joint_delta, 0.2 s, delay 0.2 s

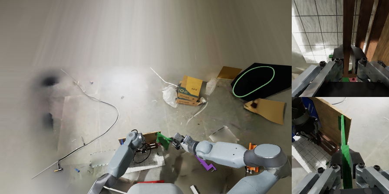R joints 28 39 -111 102 75 6 3, 466 -116 252, 43 58 -69, 82 -57 3, 13. L joints 43 -80 1 -70 -132 -33 -70, 447 34 72, 5 -27 -96, 98 20 -1, 12. Camera 41 14 1564, 50 2 -87, 1 -100 -2

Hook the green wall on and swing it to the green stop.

R474500515557535493620487 L501500500499501499501488
